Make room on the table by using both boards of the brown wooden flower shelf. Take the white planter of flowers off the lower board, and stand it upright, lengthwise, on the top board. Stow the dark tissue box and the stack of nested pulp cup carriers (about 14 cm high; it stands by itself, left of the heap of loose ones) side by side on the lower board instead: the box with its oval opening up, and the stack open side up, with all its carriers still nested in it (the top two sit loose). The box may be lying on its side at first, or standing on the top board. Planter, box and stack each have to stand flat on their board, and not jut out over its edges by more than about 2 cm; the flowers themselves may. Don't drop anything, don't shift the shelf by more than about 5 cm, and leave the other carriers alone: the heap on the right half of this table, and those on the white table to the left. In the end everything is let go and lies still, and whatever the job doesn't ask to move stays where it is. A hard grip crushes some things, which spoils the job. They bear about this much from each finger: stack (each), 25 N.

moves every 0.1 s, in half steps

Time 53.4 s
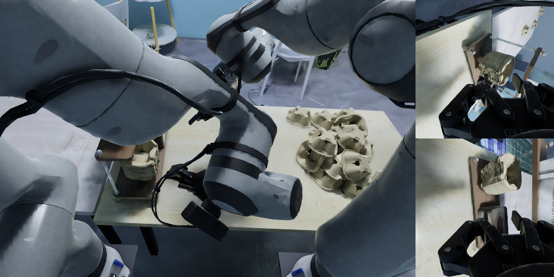C547 R483637398432570478427432508050e567527319 L479640341432556547440421507049e438521297

hold
hold
hold
hold
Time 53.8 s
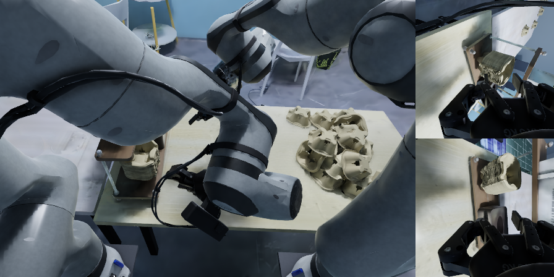C547 R483637398432570478427432508050e567527319 L479640341431556547440420507049e438521297

hold
hold
hold
hold
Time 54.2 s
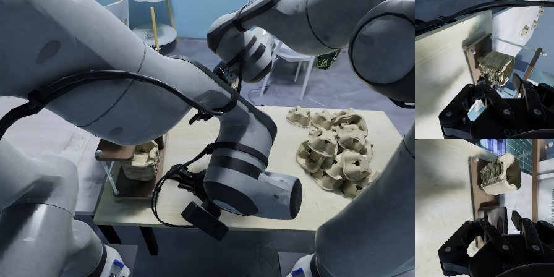C547 R483637398432570478427432508050e567527319 L479641341431556547440420507049e438521297

hold
hold
hold
hold
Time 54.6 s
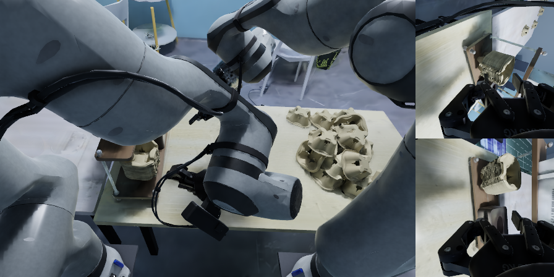C547 R483637398432570478427432508050e567527319 L479641342432556547440421507049e438521297

done
